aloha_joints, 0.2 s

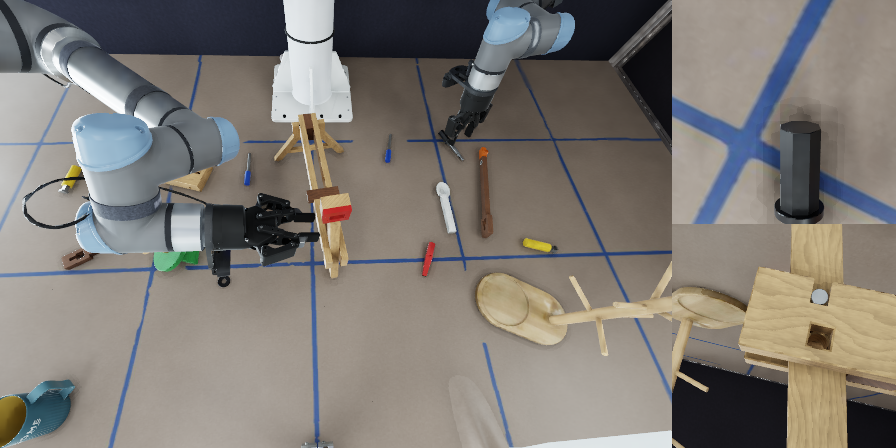R joints 48 -40 71 -170 -135 14, 601 -5 237, -9 96 -27, -97 -15 -21, 42. L joints -14 -72 -121 -119 -91 73, 239 447 52, 15 7 -99, -45 89 0, 66. Camera 807 5 703, -41 7 -91, 6 100 5
[-0.243, -1.257, -2.118, -2.077, -1.586, 1.273, 0.75, 0.838, -0.702, 1.242, -2.968, -2.353, 0.252, 0.48]

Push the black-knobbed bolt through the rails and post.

[-0.229, -1.263, -2.102, -2.093, -1.576, 1.260, 0.76, 0.838, -0.702, 1.242, -2.968, -2.353, 0.252, 0.48]
